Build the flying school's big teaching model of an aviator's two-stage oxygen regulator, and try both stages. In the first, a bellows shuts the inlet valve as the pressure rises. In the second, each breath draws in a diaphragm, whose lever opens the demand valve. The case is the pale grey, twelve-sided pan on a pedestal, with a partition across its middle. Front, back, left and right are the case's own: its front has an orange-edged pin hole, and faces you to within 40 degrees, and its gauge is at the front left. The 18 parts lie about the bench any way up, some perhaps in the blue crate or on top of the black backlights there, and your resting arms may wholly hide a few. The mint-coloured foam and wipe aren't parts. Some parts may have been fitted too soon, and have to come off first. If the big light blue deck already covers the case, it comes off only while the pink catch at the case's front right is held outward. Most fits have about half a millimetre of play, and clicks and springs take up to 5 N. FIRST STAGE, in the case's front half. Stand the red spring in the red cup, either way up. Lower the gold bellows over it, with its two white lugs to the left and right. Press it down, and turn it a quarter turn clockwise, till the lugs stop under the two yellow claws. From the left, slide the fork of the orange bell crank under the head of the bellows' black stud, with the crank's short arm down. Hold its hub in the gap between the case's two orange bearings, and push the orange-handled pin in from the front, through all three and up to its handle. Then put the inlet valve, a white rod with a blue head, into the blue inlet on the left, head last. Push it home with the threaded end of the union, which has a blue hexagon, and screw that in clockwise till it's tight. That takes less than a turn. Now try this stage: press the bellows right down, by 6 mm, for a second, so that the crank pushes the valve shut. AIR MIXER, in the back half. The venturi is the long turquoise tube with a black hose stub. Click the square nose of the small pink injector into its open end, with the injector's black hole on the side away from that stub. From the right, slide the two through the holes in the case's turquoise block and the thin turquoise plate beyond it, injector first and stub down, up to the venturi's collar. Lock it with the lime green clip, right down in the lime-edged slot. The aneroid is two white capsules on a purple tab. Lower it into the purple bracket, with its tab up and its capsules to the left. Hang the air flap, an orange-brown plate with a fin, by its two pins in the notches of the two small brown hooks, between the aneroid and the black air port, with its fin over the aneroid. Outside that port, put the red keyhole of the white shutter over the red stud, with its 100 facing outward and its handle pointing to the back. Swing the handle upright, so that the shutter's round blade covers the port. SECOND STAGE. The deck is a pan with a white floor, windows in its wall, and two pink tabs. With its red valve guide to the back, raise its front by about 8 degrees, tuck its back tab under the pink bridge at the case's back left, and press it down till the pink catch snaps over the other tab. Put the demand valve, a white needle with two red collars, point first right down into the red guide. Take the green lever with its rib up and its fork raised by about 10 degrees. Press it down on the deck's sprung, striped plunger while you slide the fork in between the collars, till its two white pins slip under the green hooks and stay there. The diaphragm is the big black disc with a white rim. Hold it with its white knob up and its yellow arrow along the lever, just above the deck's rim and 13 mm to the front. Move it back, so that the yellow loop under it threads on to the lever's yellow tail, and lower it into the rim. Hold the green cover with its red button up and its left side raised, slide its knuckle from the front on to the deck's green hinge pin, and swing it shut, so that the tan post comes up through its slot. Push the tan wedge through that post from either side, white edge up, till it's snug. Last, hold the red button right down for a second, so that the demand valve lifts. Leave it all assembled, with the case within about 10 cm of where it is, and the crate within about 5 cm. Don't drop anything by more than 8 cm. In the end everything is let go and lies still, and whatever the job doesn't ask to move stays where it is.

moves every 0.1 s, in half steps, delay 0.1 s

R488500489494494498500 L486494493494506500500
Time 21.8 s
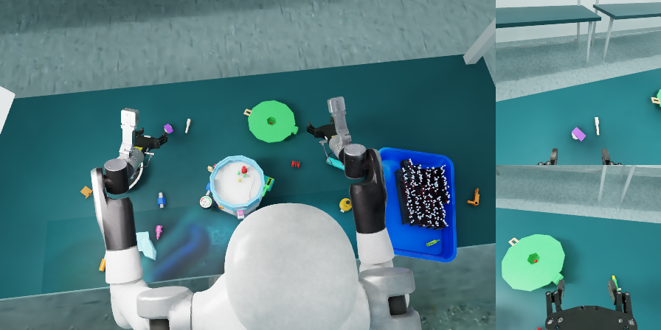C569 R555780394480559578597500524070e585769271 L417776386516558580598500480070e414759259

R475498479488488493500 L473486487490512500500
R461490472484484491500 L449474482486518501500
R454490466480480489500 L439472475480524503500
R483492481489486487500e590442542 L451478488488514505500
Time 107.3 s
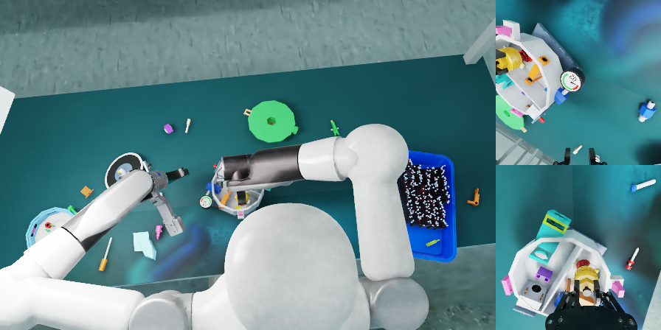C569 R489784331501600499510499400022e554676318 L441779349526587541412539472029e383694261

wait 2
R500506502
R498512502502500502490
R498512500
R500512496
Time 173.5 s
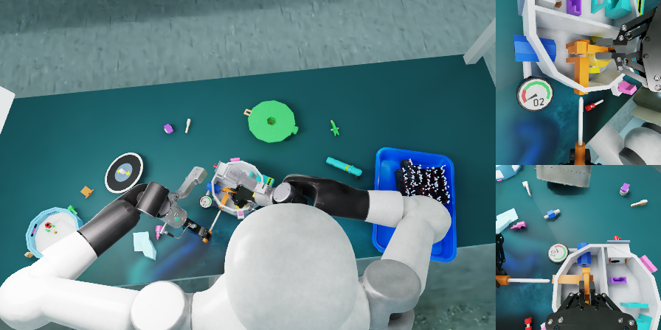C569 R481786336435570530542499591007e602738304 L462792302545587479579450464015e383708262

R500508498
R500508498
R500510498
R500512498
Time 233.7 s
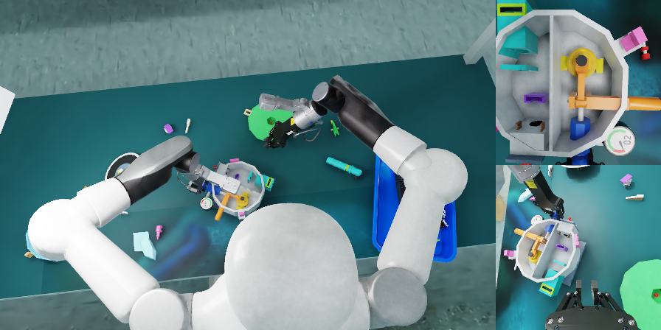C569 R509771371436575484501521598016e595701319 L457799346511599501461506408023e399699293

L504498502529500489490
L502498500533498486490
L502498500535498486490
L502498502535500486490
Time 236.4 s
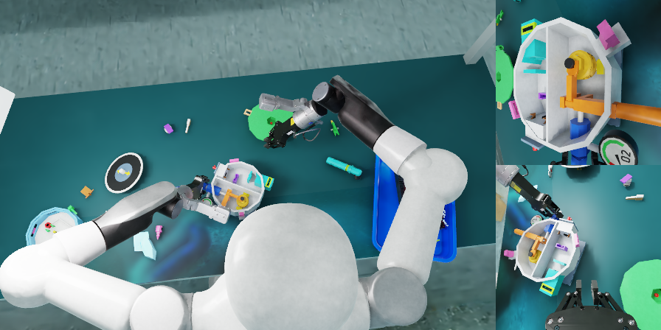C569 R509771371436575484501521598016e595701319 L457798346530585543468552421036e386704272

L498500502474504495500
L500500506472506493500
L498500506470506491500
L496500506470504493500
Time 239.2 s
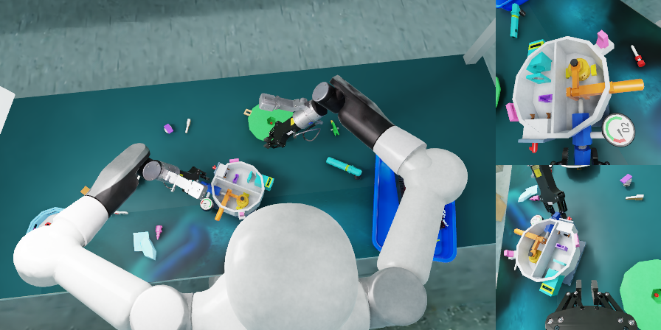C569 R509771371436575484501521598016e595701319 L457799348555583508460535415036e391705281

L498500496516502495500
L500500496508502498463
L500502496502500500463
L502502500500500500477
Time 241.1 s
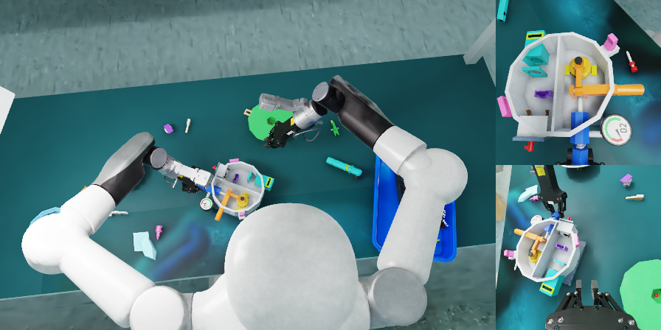C569 R509771371436575484501521598016e595701319 L456799346545589491462510408023e396704289

L500498502479500515490
L500496500483502519490
L500494502491502520490
L500494502497502520490
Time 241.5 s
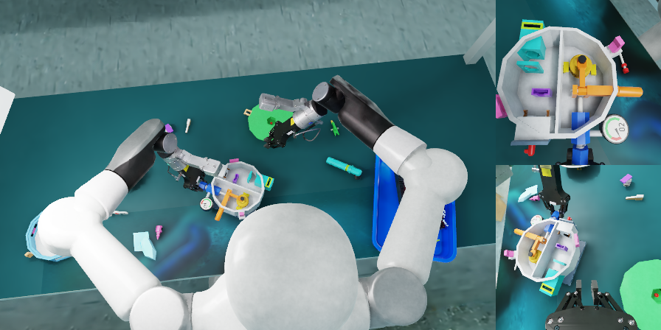C569 R509771371436575484501521598016e595701319 L456799346534591478462492408023e403703297

L500494500501502518490e519466517
L502494500505502514490e515462513
L498494502505502512490
L500496502504500510490
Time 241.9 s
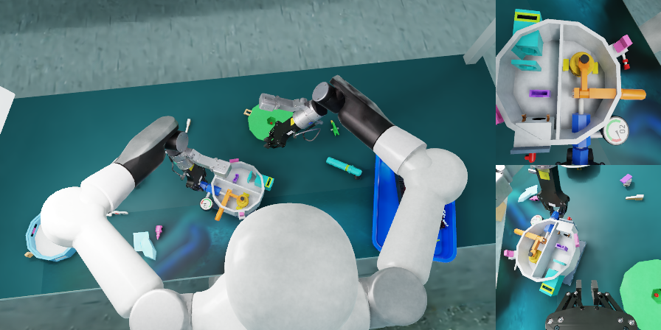C569 R509771371436575484501521598016e595701319 L456798346523595479462488408023e406698300

hold
hold
hold
hold
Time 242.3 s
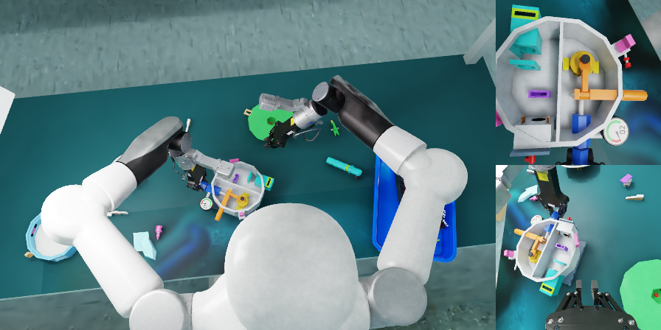C569 R509771371436575484501521598016e595701319 L456798346519596479463488408023e406697299

L500496502516500493490
L502496502531500487490
L502494500535498486490
L502494502535498486490
L502496502535498484490
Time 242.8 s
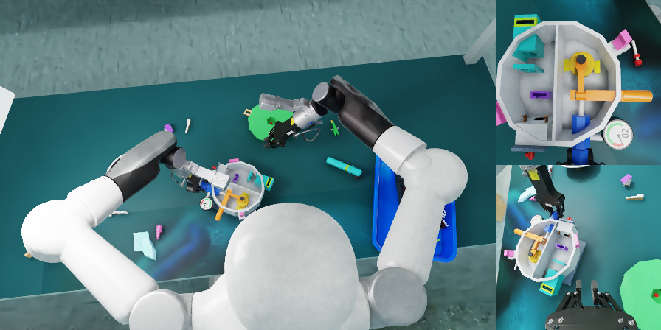C569 R509771371436575484501521598016e595701319 L456798346527596499462510408023e398696291

L502496502535498484490
L500494502535498486490
L500494502535500486490
L502496502535500484490
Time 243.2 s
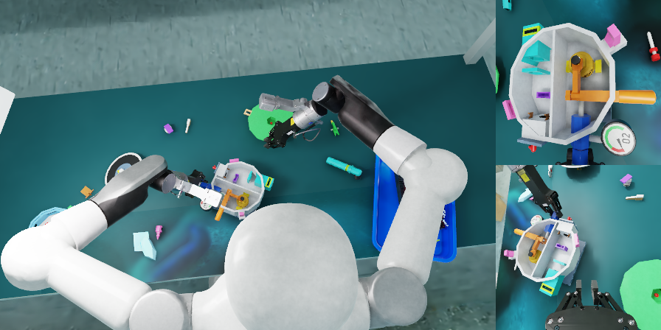C569 R509771371436575484501521598016e595701319 L456798346537590524465537414023e389698278

L502496502533498484490
L502494500533498484490
L502494502535498486490
L502494502535498486490
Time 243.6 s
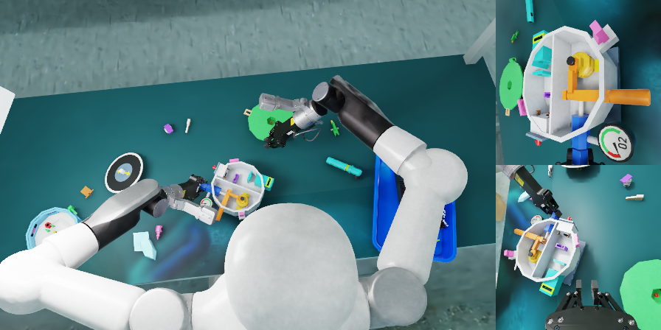C569 R509771371436575484501521598016e595701319 L457797346546577545470561426023e385701268

L502496502535500484490
L500496502535500484490
L500496502535498486490
L500496502535498486490
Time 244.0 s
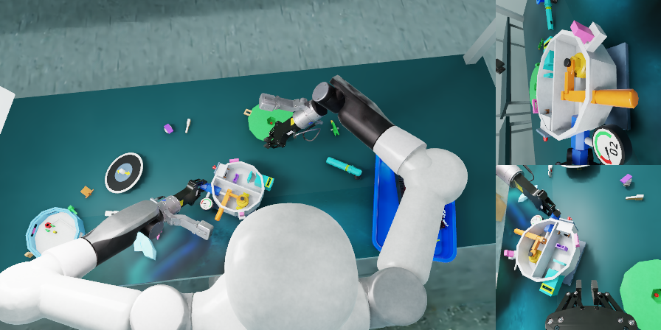C569 R509771371436575484501521598016e595701319 L457797347553558562477580445023e383705263

L500496502535500486490e504532500
L500496502535500486490e506538504
L500496502535498484490
L500496502535500484490
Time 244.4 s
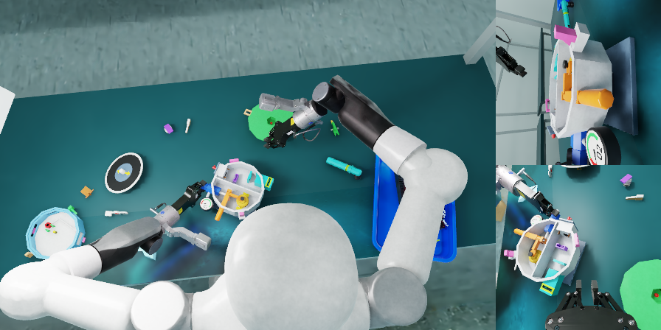C569 R509771371436575484501521598016e595701319 L457797347558534574487593467023e385712265

L502494502535500486490
L502494504535500486490
L502494504537500486490
L502494504537498486490
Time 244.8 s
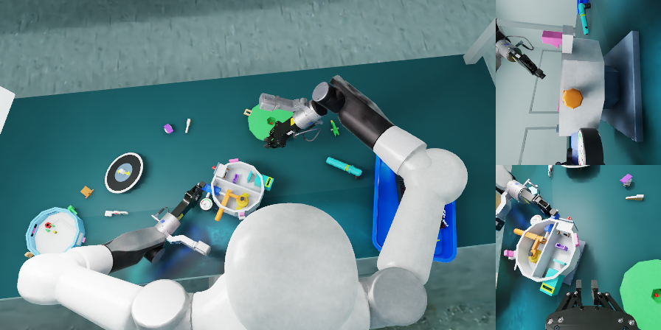C569 R509771371436575484501521598016e595701319 L457796346561509579497600491023e389721270

L502494502537498486490
L502496504522500491490
L500496504506500496490e504518490
L500494504e497506488
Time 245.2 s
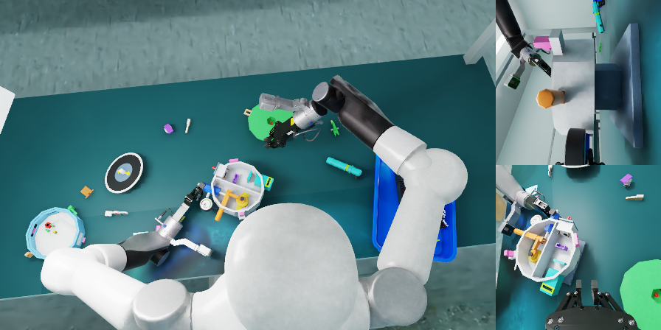C569 R509771371436575484501521598016e595701319 L457796346560489579504599510023e394731273

L500494504
L500494504
L500494504
L500496504
L500496504
L500496504502500500515
L500496504502500500515
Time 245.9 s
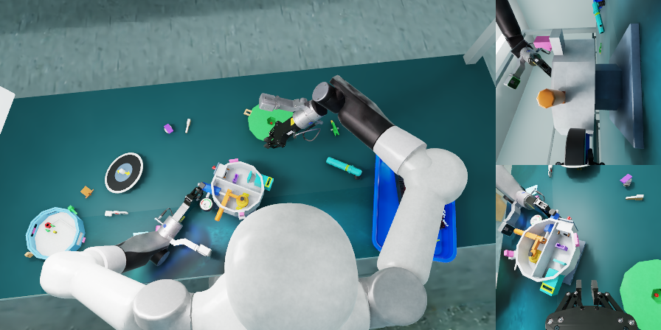C569 R509771371436575484501521598016e595701319 L457796346560489579505599510023e394731272

L500496502502500500512
L500504496
L500506496
L500504496
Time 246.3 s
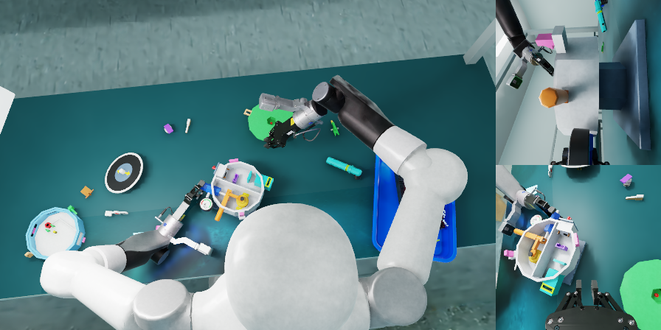C569 R509771371436575484501521598016e595701319 L457795347560488579505599511036e394731272

L500504498
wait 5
L500502500492500502500
L500502500484500505500
L498496502476498509500
L498494504471498513500
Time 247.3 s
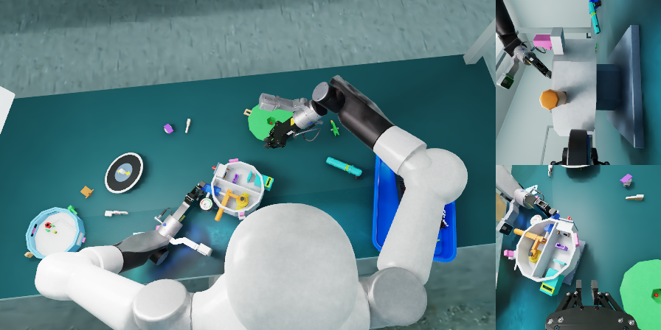C569 R509771371436575484501521598016e595701319 L458797347560498580501600501036e392728271

L496490504469500513500
L498490506467500512500
L498490506469498513500
L500490506469498513500e482462465
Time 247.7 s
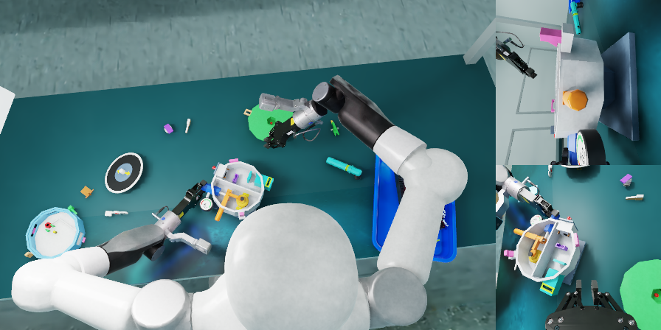C569 R509771371436575484501521598016e595701319 L457798347559525577491597476036e386717266

L500492504467500512500e486468467
L498488506469500513500
L500488506469500513500
L502488506469500513500
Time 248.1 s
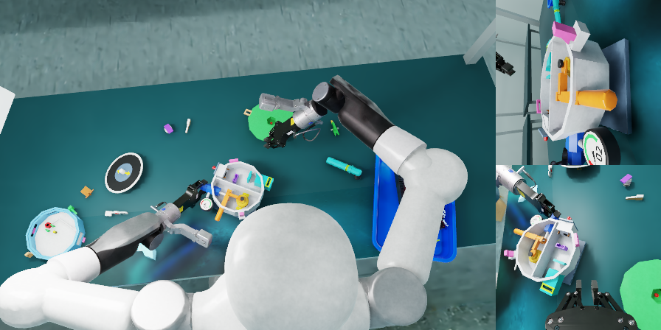C569 R509771371436575484501521598016e595701319 L457799346555550567480586452036e383710261

L502488506469500513500
L502488506469500513500
L504488508471500513500
L506488508471500513500
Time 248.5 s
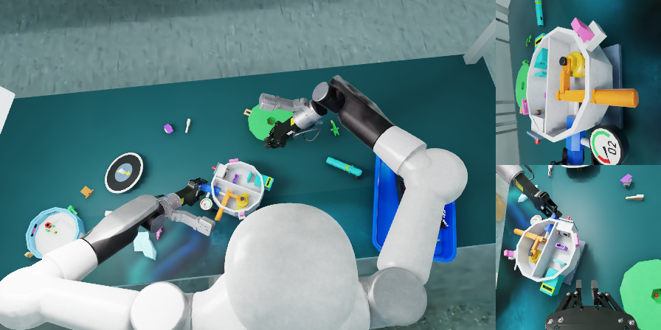C569 R509771371436575484501521598016e595701319 L456799346548571551473568432036e383707262

L506488508478500509500
L504490510484500505500
L502494506492500504464
L502494508500500502464
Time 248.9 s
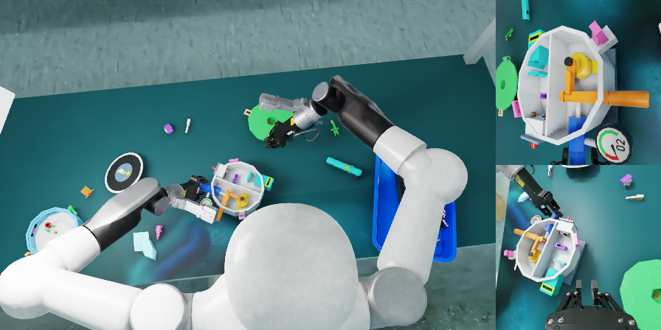C569 R509771371436575484501521598016e595701319 L457798346543581539469554422030e385706267

L502496504502500500477
L502496502502500500478
L502496502502500498478
L502496504500500498478
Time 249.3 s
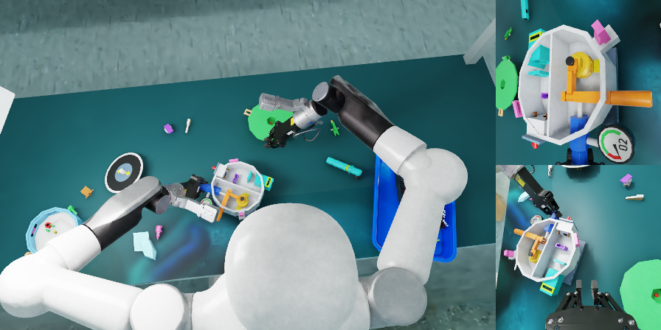C569 R509771371436575484501521598016e595701319 L457798346543582539468554422023e385706267

L502496502
L502496502
L502496502
L502496502
L502496502
L502498502
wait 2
L502496504516500495490
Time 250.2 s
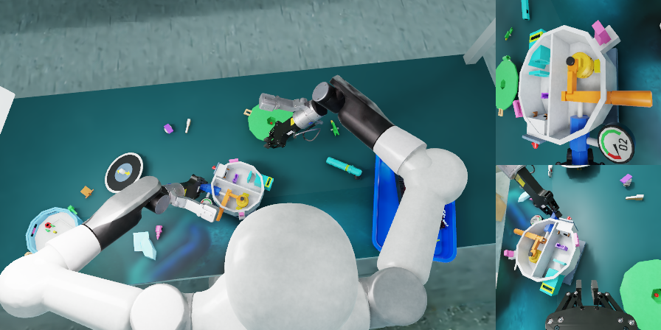C569 R509771371436575484501521598016e595701319 L457798346543582538469553422023e385706267

L502496504531500487490
L502498498533500484490
L502500496533500486490
L502500496535500486490
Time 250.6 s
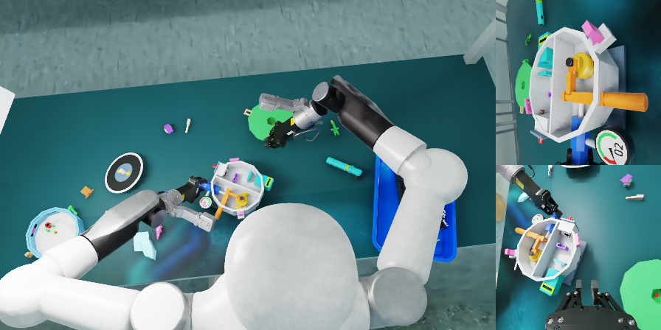C569 R509771371436575484501521598016e595701319 L457797347549568554474571435023e383707262

L502500496535500486490
L502502496533500486490
L502502496533500486490
L502502496533500486490
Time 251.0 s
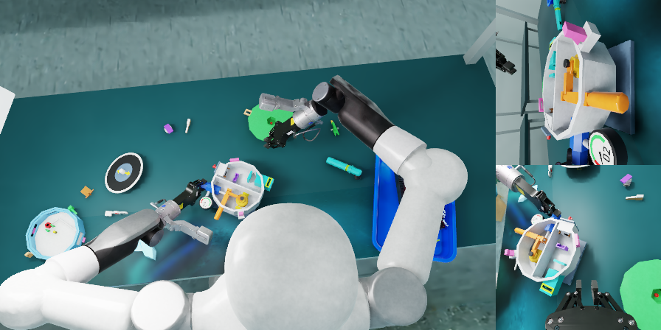C569 R509771371436575484501521598016e595701319 L457797348555546569482588456023e383710261

L502500496533500486490
L500500500500500500490
L500500500500500500490
L502494500510500496490
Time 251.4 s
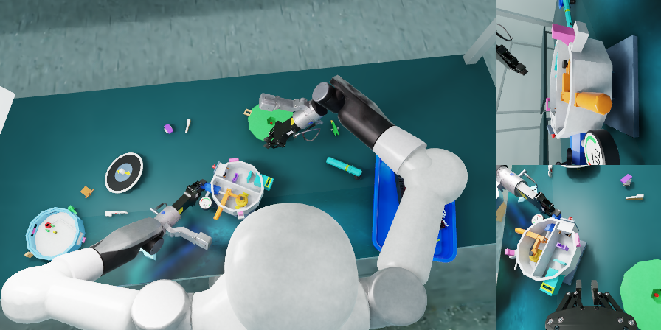C569 R509771371436575484501521598016e595701319 L457797348557535574487593467023e384713262

L500498498506500498490
L502496500
L502496500
L502496500508500496490
L502494500516500493490
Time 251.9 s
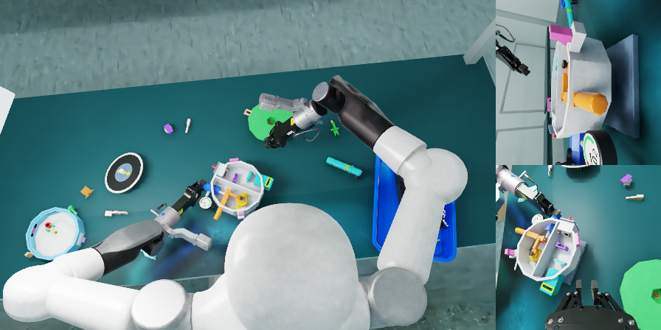C569 R509771371436575484501521598016e595701319 L457797348557531576488595470023e385715263

L502496500518500491490
L502496500518502493490
L502496500518502495490
L502496500516500495490
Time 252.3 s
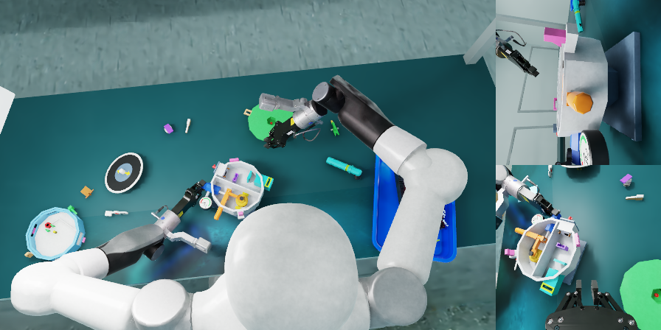C569 R509771371436575484501521598016e595701319 L457797347559519578493598481024e386718265

L502496502510500496490
L502496502
L502496502
L502494502
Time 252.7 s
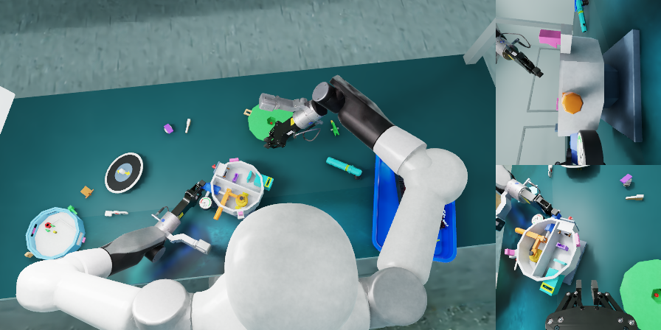C569 R509771371436575484501521598016e595701319 L457797347559514579494599486024e387721266

L502494502
L502496502
L502496502
L502496502
L502496502500500498514
L502496500500500498514
L502498500500500500512
L500504498
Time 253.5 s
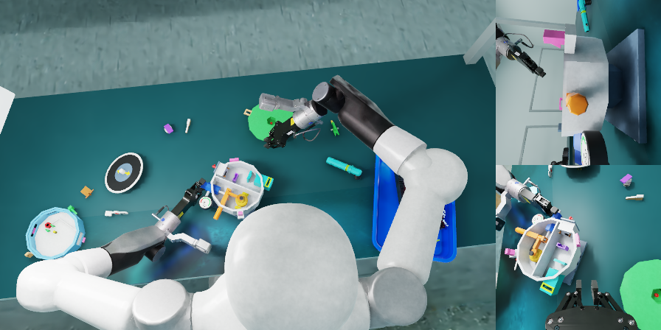C569 R509771371436575484501521598016e595701319 L457795348559513580495599488037e387721266

L500506496
L498506496
L498506496
L498506496
L500506496
L500506498
L498506498
L498504498
L498504498
hold
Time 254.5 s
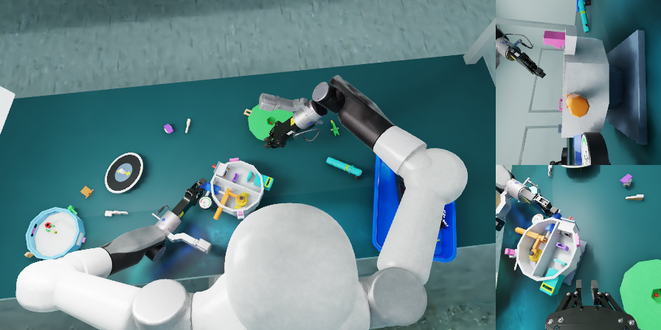C569 R509771371436575484501521598016e595701319 L457795348559513579495599488038e387721266

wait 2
L487498483
L474496467
L468470462
L467446468496500502500
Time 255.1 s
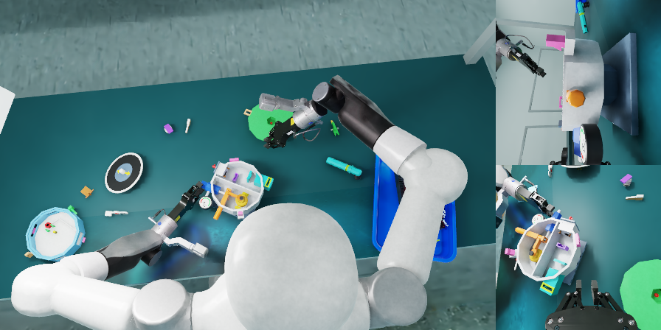C569 R509771371436575484501521598016e595701319 L454795343559514579494599487038e385717262

L447424483486498509462
L428410493479496515462
L418394500479494517475
L420394500479494517495
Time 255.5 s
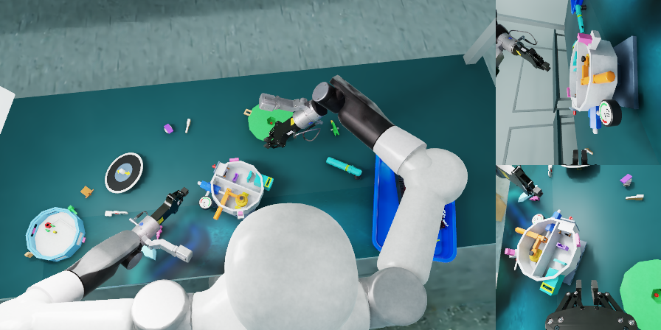C569 R509771371436575484501521598016e595701319 L443782338557530576487595472003e381703243

L434402501477494519500
L450412498475496521500
L478426497475498521500
L496442498475498521500e507486484
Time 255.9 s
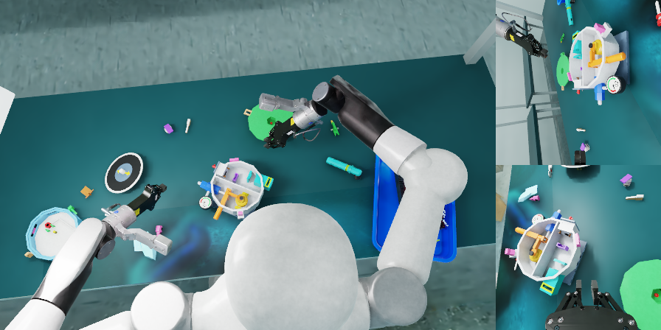C569 R509771371436575484501521598016e595701319 L431766336549555568475583451000e384695223

L522460495475498521500e497494512
L536478492471498521500
L558486493471500519500
L568490497473500519500
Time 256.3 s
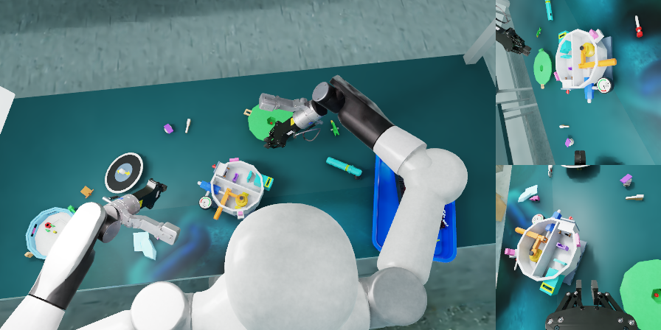C569 R509771371436575484501521598016e595701319 L434761334536576554465565432000e384695227

L578500496473502519500
L580506498475502517500
L564504501484504509500
L562508503488504509500
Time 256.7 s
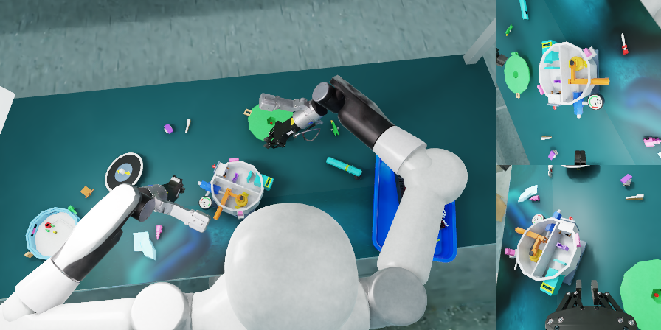C569 R509771371436575484501521598016e595701319 L448762332525590537459544420000e381701248

L564516503483500513500
L578520500481502511500
L548510502490502506500
L546514502490502506500
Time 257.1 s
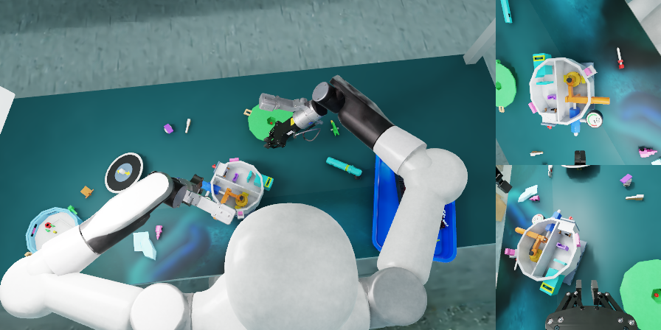C569 R509771371436575484501521598016e595701319 L459766332517595526456531416000e385705269

L556524503486498509500
L574528501486502509500e555484603
L550518502490502508500e541474570
L546516506492500508500
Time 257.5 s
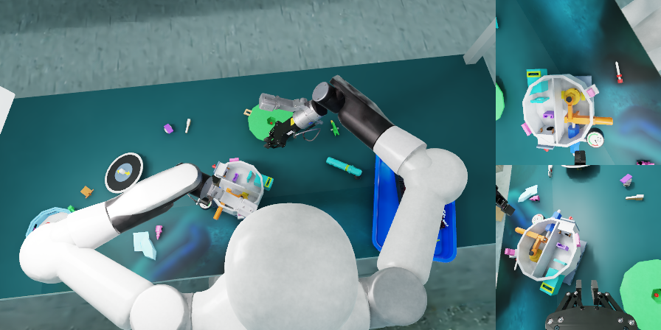C569 R509771371436575484501521598016e595701319 L470771331511598516455519413000e394705285

L556524505488498509500
L568528501486502509500
L548518502492502508500
L536522502492500506500e548480540
